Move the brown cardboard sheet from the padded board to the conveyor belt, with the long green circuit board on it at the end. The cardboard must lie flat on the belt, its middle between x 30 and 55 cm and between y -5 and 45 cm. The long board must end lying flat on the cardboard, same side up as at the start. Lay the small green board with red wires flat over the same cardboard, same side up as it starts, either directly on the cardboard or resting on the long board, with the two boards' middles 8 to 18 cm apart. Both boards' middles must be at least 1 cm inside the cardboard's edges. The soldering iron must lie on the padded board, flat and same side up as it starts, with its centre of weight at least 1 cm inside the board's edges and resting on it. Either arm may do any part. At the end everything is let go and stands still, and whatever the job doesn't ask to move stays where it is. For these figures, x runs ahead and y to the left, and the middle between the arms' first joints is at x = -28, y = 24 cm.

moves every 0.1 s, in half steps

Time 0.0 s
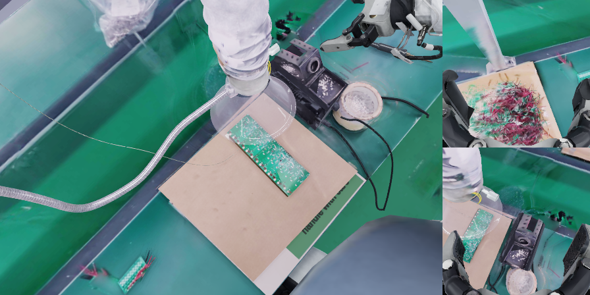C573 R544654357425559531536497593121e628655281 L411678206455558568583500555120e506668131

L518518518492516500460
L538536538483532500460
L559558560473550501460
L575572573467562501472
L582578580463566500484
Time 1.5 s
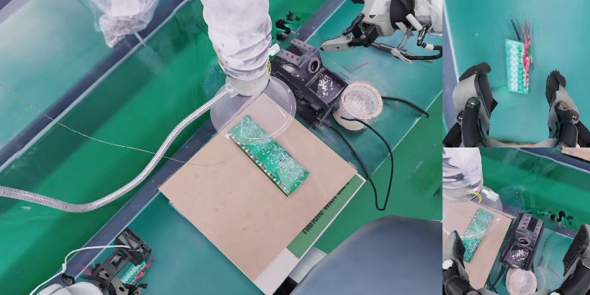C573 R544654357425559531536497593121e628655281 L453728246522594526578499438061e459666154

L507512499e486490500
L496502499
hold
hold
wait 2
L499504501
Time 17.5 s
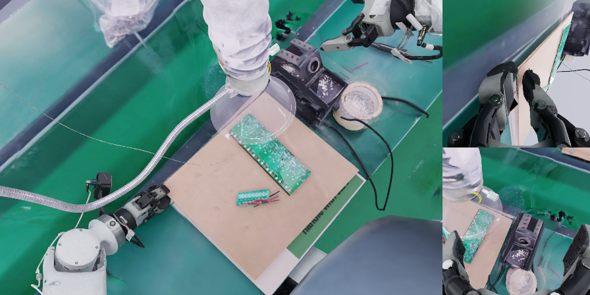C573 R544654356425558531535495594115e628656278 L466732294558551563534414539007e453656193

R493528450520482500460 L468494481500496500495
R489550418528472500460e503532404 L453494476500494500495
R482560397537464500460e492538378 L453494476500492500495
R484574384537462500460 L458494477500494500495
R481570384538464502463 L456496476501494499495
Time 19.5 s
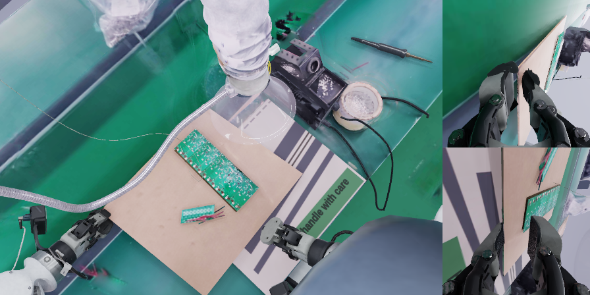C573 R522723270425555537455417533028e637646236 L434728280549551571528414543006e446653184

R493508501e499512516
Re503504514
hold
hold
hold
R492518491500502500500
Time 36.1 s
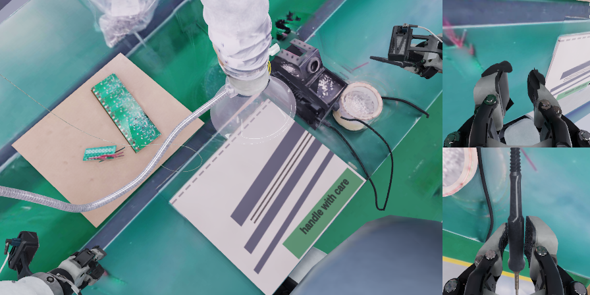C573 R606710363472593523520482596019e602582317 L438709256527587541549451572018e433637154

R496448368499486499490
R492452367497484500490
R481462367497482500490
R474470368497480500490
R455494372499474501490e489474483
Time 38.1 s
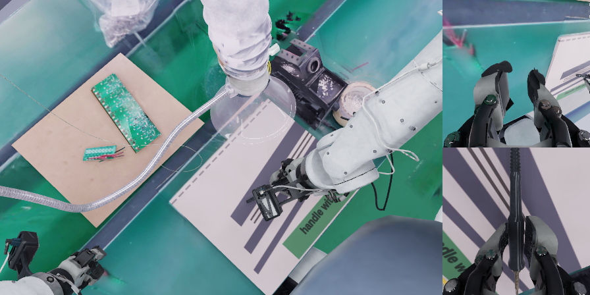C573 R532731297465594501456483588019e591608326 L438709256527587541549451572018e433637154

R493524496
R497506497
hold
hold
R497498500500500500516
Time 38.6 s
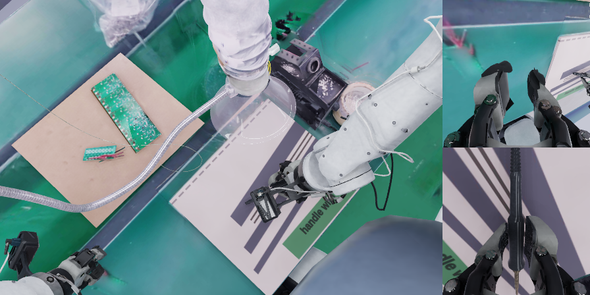C573 R532733297465594501456483588020e589610327 L438709256527587541549451572018e433637154

R497498500500500500516
R497500500500500500513
hold
hold
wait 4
R508470500
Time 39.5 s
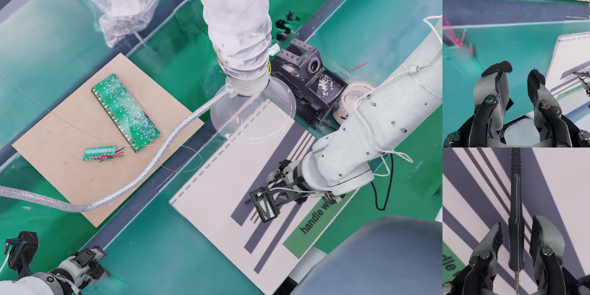C573 R532732297465594501456483588034e590608326 L438709256527587541549451572018e433637154

R518440502
R523412511
R523398523
R513410527503502506500
R511424528
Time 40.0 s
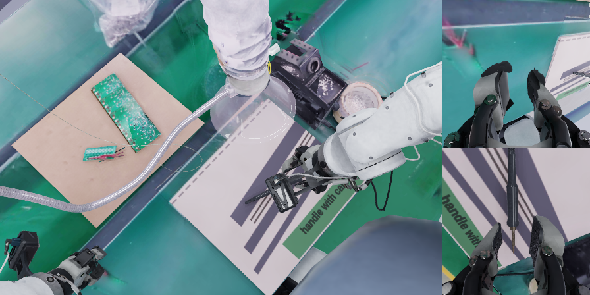C573 R538713299465594500456483588034e606594320 L438709256527587541549451572018e433637154

R507458518
R501486510
hold
hold
hold
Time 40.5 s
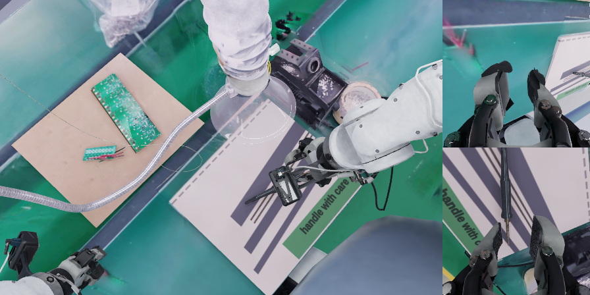C573 R538709302465593502456482588034e606587318 L438709256527587541549451572018e433637154

hold
hold
hold
hold
hold
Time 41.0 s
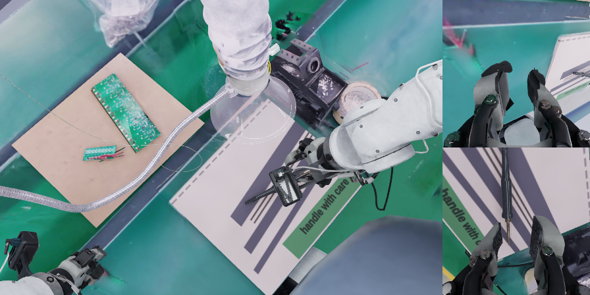C573 R538709301465594501456482588034e606587318 L438709256527587541549451572018e433637154

hold
hold
hold
hold
hold
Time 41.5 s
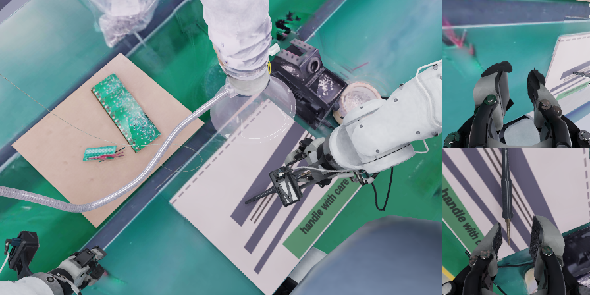C573 R538709301465594501456482588034e606587318 L438709256527587541549451572018e433637154

done
